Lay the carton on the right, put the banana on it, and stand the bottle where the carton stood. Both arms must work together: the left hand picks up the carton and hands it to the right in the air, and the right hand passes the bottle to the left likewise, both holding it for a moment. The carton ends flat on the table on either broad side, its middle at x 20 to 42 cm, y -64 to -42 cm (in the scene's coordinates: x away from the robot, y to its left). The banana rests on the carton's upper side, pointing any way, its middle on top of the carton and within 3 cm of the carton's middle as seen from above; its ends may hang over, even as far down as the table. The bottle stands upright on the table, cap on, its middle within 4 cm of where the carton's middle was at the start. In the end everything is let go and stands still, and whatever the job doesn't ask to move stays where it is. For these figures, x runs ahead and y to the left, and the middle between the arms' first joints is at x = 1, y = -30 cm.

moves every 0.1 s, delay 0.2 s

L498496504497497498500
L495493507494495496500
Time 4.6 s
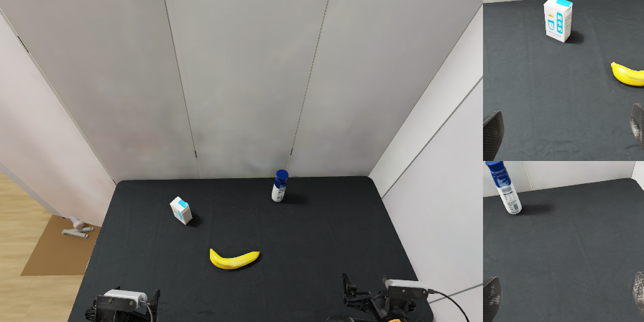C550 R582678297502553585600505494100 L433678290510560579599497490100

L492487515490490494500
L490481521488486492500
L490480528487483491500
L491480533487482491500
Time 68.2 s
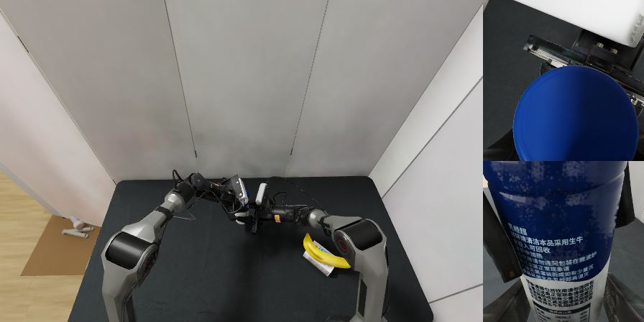C550 R499708363411538526529502596051 L504694363568572514523497403047

R508497497500500500540
R518499495499501498522 L499496501
R530498490498501497507 L492496505501496499490
R539499487498502497500 L485497508501494499490
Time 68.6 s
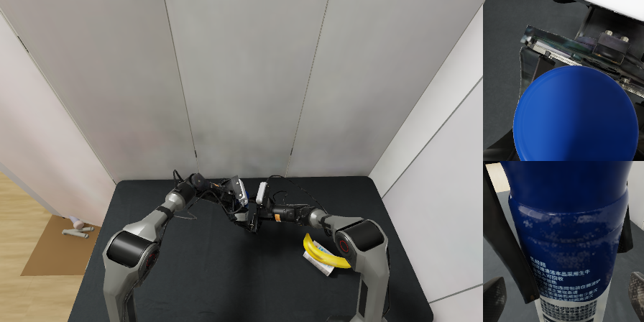C550 R499704362410535525527501596095 L504695363567573514523497403047

R540499486497501497500 L481497510501493499490
R534501488497501497500 L472496514501490499490
R528503489497501497500 L466495516502487499490
R524504490497501497500 L461496518502486499490
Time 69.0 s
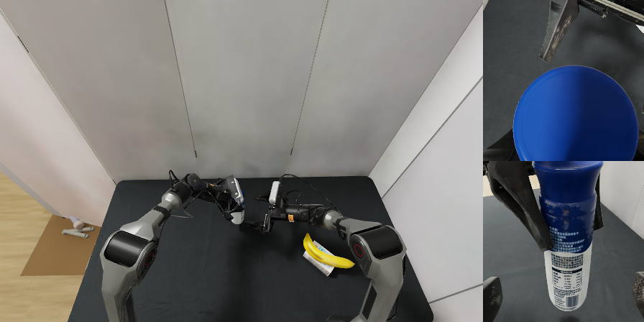C550 R509699360410534526528499596099 L499696365566573516527497404047

R517507492497501497500 L471495514502489499490
R510510495497501497500 L471496512501489498490
R506512497496501497500 L467496512501488498490
R505513497496501497500 L462497512501486499490
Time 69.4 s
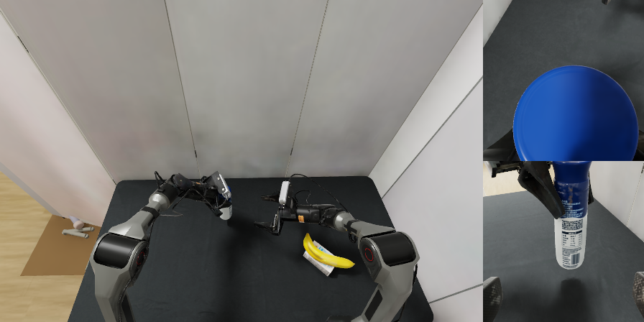C550 R516697358410534526527499596099 L487697370564573525539497408047

R504513498497501498500 L470496510502489499490
R504512498497501498500 L468496509502489499490
R504512499497502497500 L465497508501488499490
R504513499497502497500 L461498508501486499490
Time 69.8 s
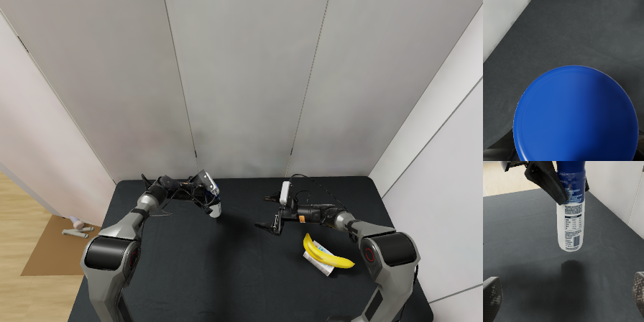C550 R516697358410534525527500596099 L476698374560573533551497414047

R504513499497502497500 L469497507501489500490
R504513499497502497500 L468497505502489500490
R504513499497502497500 L464497504501488500490
R504513499497502497500 L460498503501486500490
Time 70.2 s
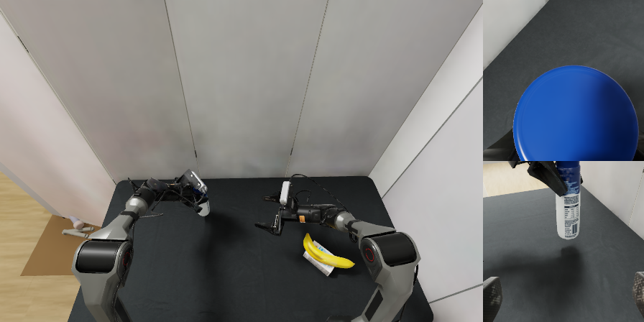C550 R516696357409534525527500596099 L464699376555573540561497421047

R504511500498502497500 L468498503501488500490
R503509501498502498500 L471503502502490500490
R502506501 L475507500501491499490
R502505501 L477508499501492499490
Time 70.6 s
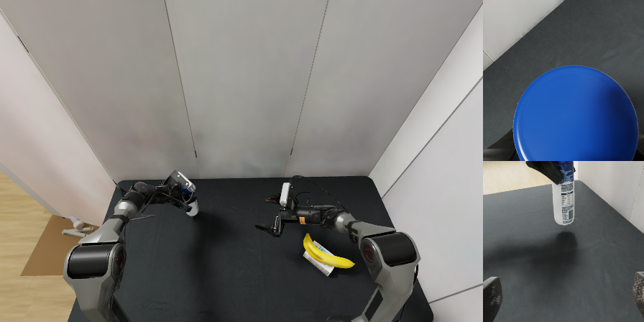C550 R516698357410536525527501596099 L452700377549573547571498429047

R502505502 L479507499501492500490
R502505502 L487503500501495500490
R502504502 L493505500501497500490
R501504501 L497506499
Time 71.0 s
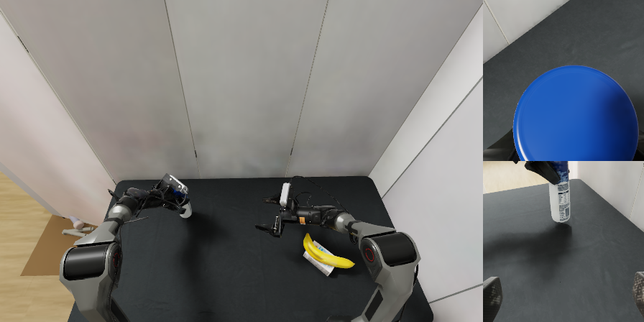C550 R517698357410536525528501596099 L445704377546573551576498435047

R501504502 L499509498
R501505502 L499511498
R501504502 L499511498
R501504501 L499511498
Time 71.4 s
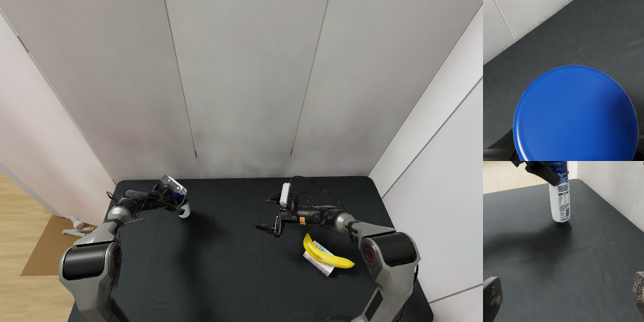C550 R517698357410536525528501596099 L444705377545572553577499436047

R501504502 L499510498
R501504501 L499508499499498500490
R501504501 L499506498
R501505502 L500504498
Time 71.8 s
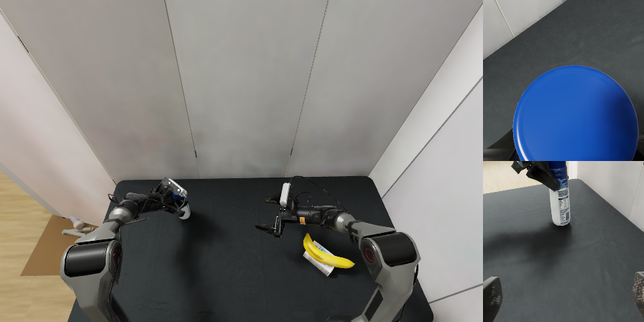C550 R517698357410536525528501596099 L444708377545572553577499436047

R501505501 L501502498
R501504501 L501502497
R501504502 L501502497
R501504502 L502502497
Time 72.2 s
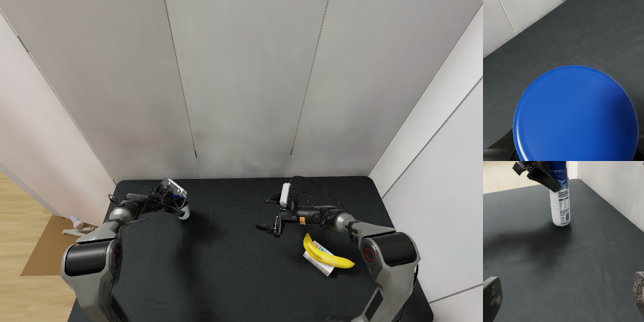C550 R517698357410536525528501596099 L443709377544572554578500437047

R501504502 L501502497
R501504502 L502502497
R501504502 L502502497
R501504501 L502502497
R501503501 L501502497
R500503501 L501502497
R500503500 L501502498
R500502500 L501502497
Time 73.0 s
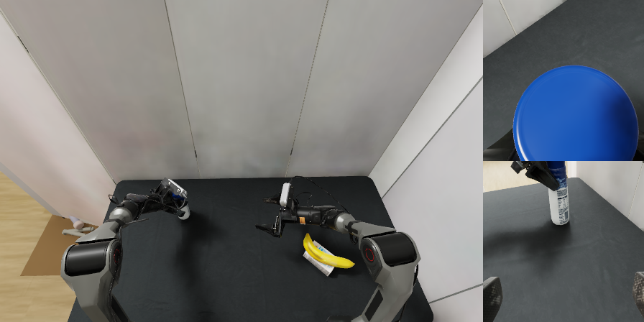C550 R517699357411537526528501596099 L443709377544572554578500437047

L501502497
L501502497
L501502497
L501502497
L501502497
L501502498
L500502498
L500501498
L500502498
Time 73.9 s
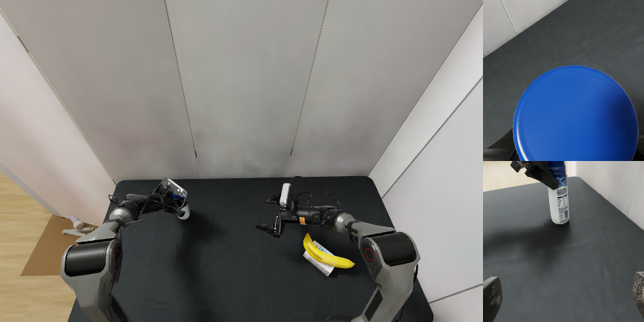C550 R517699357411537526528501596099 L443709377543572554578499438047

L501501498
L501501498
L500501498500501500540
L500500498500500500540
L496493493500500500540
L492485489500501500527
L482471477500501500512
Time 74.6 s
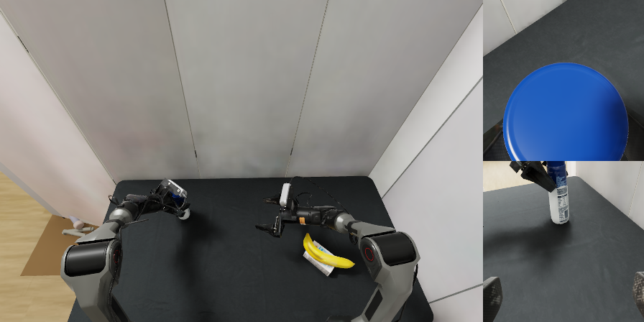C550 R517699357411537526528502596099 L443709377544572554579499438080

L474462467
L474463465
L478469469
L488484479497502500500
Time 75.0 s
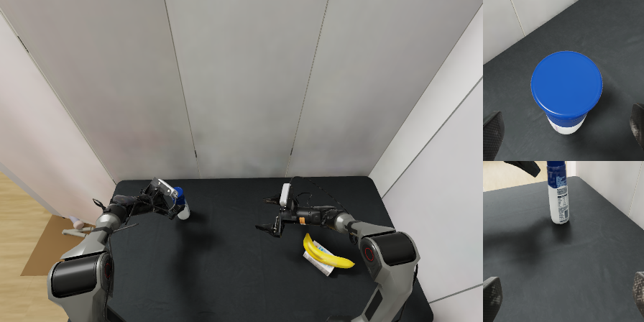C550 R517699357411537526528502596099 L437698370543571556579500438100

L495496487497502500500
L499502494
L499502496
L499502497
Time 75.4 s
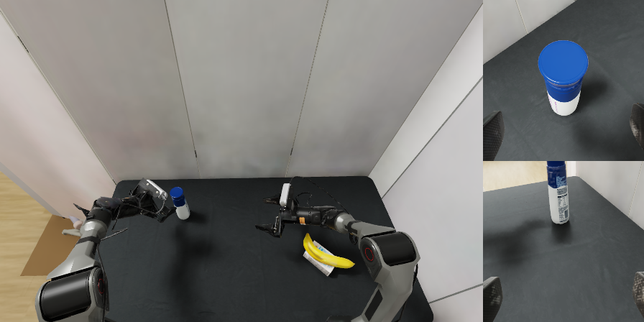C550 R517699357411537526528502596099 L433691365544571555578500438100

L499502497
L500502497
L499502497
L500502497
L500502497
L500502497
L500502497
L500502497
L500502498
L500501498
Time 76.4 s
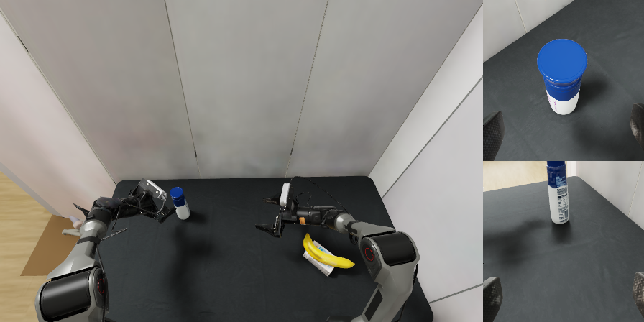C550 R517699357411537526528502596099 L433692364544571554578499437100

L499500499
hold
hold
hold
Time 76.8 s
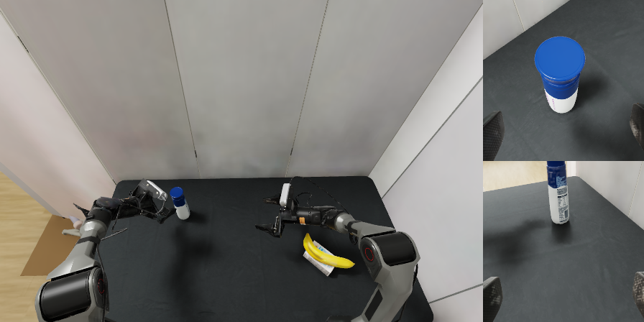C550 R517699357411537526528502596099 L433692364545572554578499437100

hold
hold
hold
hold
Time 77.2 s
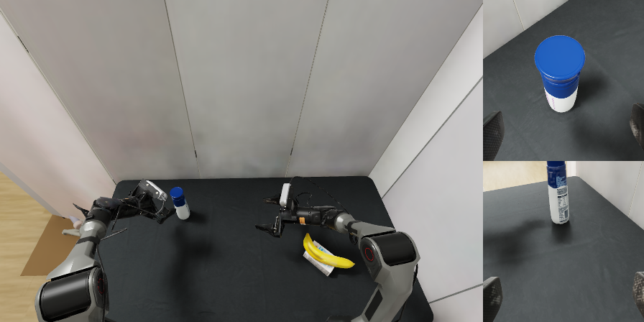C550 R517699357411537526528502596099 L433692364545572553578499437100

hold
hold
hold
hold
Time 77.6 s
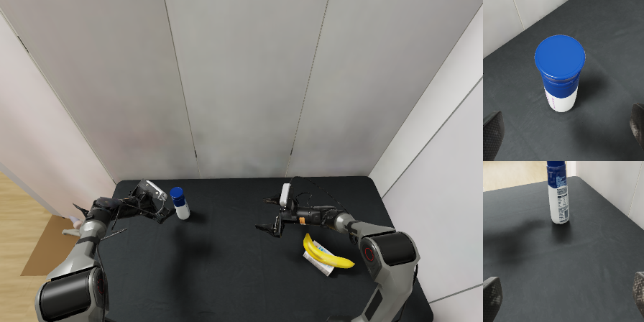C550 R517699357411537526528502596099 L433692364545572553578499437100

hold
hold
hold
hold
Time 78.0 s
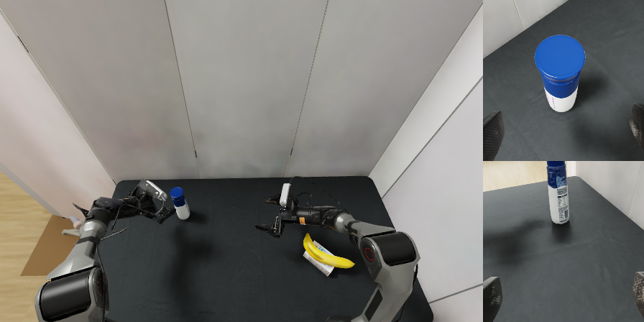C550 R517699357411537526528502596099 L433692364545572553578499437100

done
